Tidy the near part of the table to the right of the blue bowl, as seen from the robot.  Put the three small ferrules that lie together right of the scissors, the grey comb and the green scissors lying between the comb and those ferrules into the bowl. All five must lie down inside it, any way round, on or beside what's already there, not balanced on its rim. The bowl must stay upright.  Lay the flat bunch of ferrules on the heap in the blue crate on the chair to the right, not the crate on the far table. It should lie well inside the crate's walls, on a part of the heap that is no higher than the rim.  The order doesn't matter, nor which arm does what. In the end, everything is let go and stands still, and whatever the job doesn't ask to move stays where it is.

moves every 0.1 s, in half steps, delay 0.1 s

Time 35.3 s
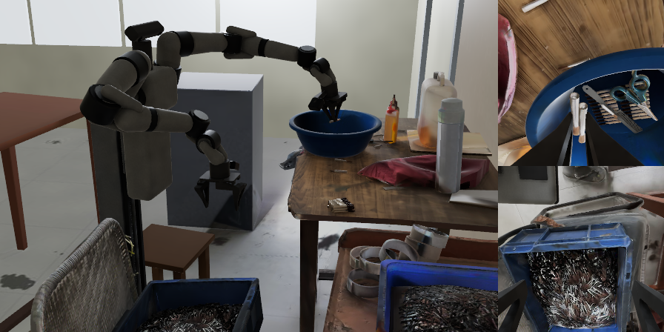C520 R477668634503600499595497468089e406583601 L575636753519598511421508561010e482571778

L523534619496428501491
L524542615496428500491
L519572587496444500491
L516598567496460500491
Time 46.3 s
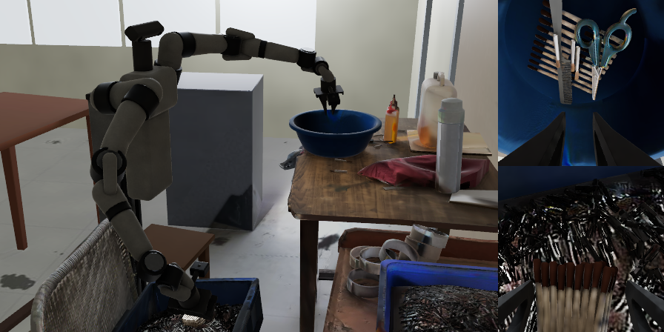C520 R461726589515585550595501469078e406623603 L576640788510598518401511494023e481572780

R504404471
R508394465
R506400464
R502428478
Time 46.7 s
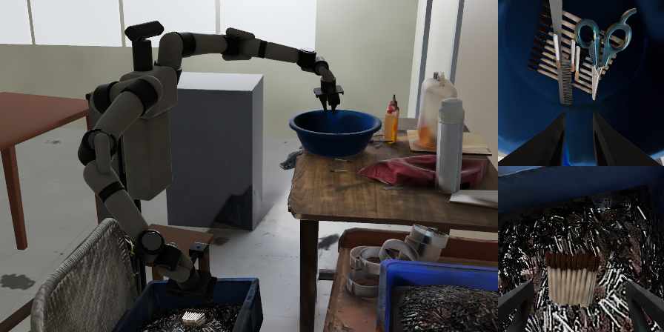C520 R462709585516585550595500469078e402610599 L576640788510598518401511494023e481572780

R501452485
R499478496
R499492503
hold
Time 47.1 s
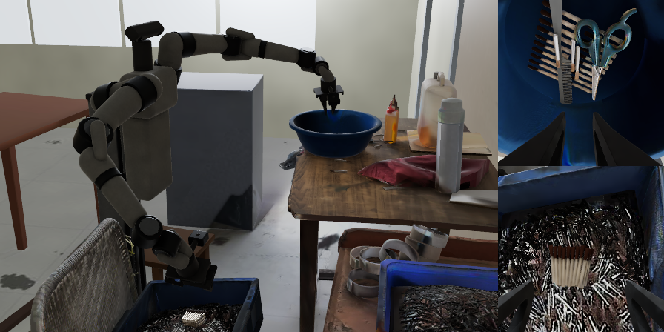C520 R462701582516586549595500469078e400603598 L576640788510598518401511494023e481572780

R502496499
R502496499
R502496499
hold
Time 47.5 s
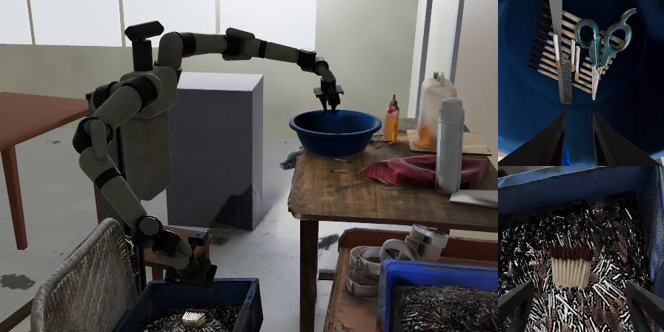C520 R462701582516586549595500469078e400603598 L576640788510598518401511494023e481572780

hold
hold
hold
hold
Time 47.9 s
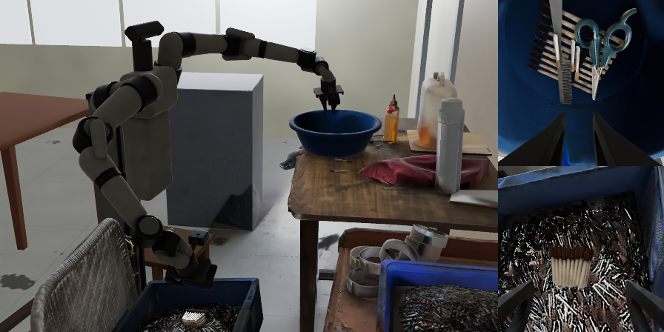C520 R462701582516586549595500468078e400603598 L576640788510598518401511494023e481572780

hold
hold
hold
hold
